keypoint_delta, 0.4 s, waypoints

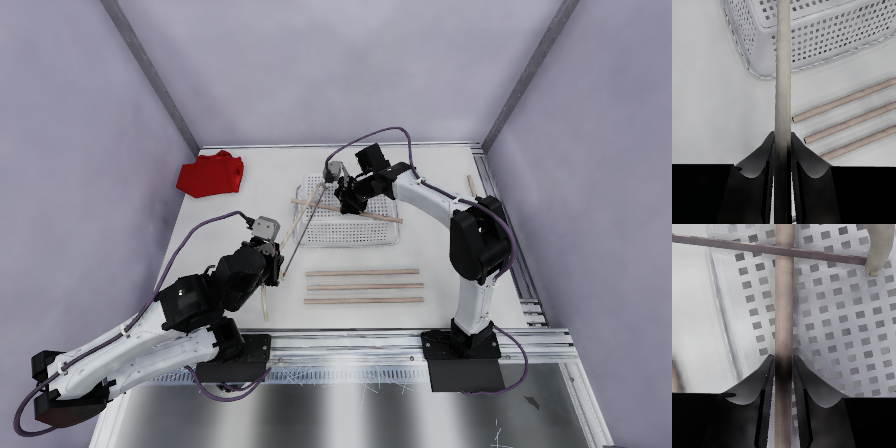R 10 736 493, -68 71 16, 23 0 97, 14. L -150 643 289, 32 49 81, 94 -4 -35, 11. Camera 860, -1 86 51, 100 2 0

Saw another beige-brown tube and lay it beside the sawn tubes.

R500500500503500513497500487 L496509497483514498502511491
